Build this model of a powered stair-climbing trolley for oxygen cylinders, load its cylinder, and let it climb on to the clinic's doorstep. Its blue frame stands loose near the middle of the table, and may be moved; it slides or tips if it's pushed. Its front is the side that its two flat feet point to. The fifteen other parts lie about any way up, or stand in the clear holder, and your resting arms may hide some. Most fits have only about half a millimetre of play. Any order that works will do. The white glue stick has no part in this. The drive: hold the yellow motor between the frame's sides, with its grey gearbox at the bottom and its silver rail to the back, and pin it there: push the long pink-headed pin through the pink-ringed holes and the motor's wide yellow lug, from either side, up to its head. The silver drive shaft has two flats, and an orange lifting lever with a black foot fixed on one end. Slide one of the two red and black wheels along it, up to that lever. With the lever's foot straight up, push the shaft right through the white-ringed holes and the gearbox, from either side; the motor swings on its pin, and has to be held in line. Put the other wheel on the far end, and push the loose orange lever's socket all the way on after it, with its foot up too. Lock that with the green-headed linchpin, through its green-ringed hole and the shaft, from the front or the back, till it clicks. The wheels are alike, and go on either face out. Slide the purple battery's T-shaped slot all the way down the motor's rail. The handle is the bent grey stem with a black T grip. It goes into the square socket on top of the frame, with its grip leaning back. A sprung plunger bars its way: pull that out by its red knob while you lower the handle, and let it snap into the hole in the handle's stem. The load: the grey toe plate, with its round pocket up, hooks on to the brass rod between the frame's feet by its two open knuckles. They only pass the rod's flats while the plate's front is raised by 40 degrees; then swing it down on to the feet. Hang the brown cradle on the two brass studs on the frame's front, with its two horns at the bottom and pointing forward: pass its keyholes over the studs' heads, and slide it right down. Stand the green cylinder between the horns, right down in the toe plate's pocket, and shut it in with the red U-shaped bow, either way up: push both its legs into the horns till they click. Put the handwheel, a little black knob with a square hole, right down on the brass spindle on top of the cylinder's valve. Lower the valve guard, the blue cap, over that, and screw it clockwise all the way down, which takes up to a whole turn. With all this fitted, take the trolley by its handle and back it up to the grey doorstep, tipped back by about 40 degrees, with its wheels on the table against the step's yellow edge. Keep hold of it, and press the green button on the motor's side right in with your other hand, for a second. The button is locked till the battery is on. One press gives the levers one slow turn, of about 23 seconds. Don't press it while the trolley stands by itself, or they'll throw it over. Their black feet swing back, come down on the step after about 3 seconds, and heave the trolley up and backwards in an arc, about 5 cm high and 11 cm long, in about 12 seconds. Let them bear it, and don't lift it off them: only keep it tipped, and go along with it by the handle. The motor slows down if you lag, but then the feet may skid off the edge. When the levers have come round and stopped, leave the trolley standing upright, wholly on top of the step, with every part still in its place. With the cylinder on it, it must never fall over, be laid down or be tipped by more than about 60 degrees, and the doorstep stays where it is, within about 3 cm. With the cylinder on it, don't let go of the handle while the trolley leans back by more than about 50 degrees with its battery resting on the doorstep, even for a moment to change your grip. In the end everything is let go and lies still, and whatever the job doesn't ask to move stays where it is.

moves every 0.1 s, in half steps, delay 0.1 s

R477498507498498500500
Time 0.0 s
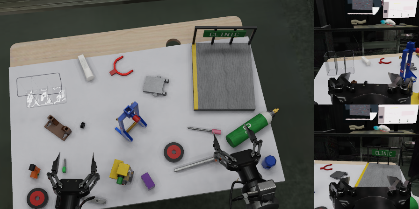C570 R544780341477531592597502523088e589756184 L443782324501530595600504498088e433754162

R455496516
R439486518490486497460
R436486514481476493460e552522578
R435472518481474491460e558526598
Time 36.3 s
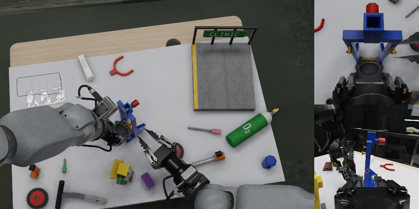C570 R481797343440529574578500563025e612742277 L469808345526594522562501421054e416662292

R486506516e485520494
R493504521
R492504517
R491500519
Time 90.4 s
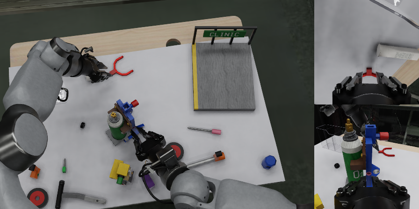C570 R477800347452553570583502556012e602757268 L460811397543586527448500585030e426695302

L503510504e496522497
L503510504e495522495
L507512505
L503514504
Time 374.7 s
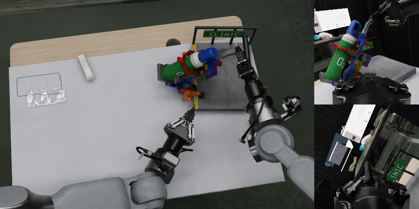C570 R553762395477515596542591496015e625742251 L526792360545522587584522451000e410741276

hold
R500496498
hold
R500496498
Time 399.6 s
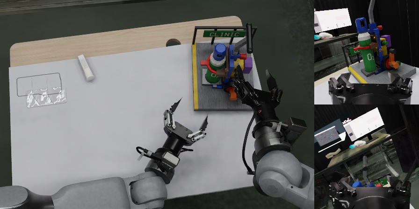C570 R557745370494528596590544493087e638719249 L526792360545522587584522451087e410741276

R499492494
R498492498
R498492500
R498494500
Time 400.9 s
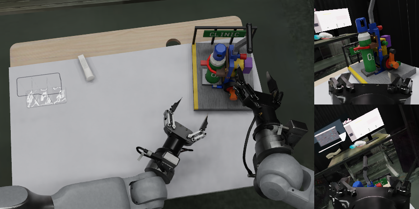C570 R557745369494528596590544493087e638718249 L526792360545522587584522451087e410741276

hold
hold
hold
hold
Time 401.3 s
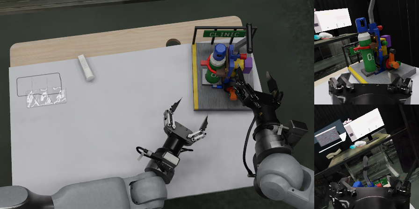C570 R557744369494528596590544493087e638718249 L526792360545522587584522451087e410741276

hold
hold
hold
hold
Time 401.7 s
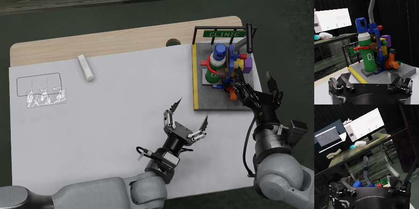C570 R557744369494528596590544493087e638718249 L526792360545522587584522451087e410741276

hold
hold
hold
hold
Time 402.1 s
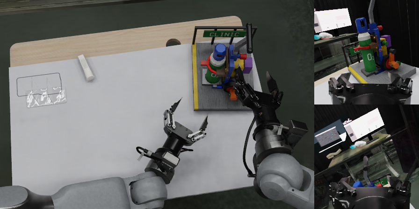C570 R557744369494528596590544493087e638718249 L526792360545522587584522451087e410741276

done
